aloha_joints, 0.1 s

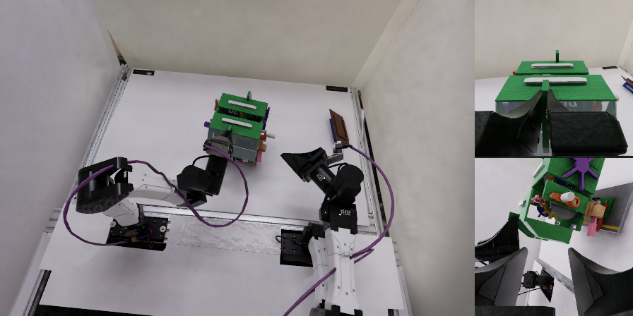R joints -5 26 24 -6 -42 59, 215 -186 244, 78 61 -10, 20 -40 -90, 56. L joints -72 90 39 82 -57 27, 264 8 283, 94 -16 29, -17 -99 0, 8. Camera -161 -50 922, 47 3 -88, 10 -99 2
[-1.249, 1.571, 0.688, 1.426, -0.997, 0.469, 0.09, -0.091, 0.447, 0.417, -0.098, -0.736, 1.035, 0.64]

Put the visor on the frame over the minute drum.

[-1.245, 1.588, 0.695, 1.420, -1.008, 0.456, 0.00, -0.091, 0.447, 0.417, -0.098, -0.736, 1.035, 0.64]
